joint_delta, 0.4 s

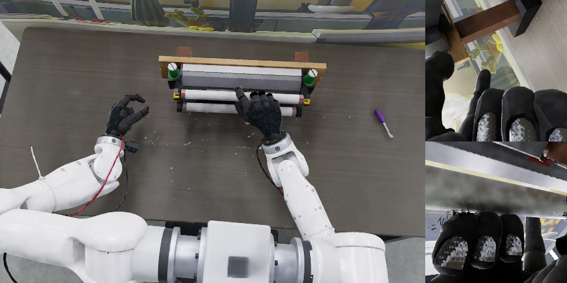R joints -96 -76 67 -105 -100 2 -32, 454 -7 277, 57 72 -39, -51 -6 -86, 36, tips -4 -132 205, 1 -174 197, 2 -128 109, 15 -127 98, 24 -125 89. L joints 55 -13 -4 -108 -42 -18 48, 444 276 182, 53 -84 9, 79 45 -42, 34, tips -18 137 193, -9 175 188, -18 123 105, -6 123 92, 0 126 80. Camera -41 48 1253, 34 1 -94, 7 -100 1

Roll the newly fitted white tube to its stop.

R492502520393570433736503t500500500i500500500r500500500 L500500500500500500500503t500500500i500500500r500500500
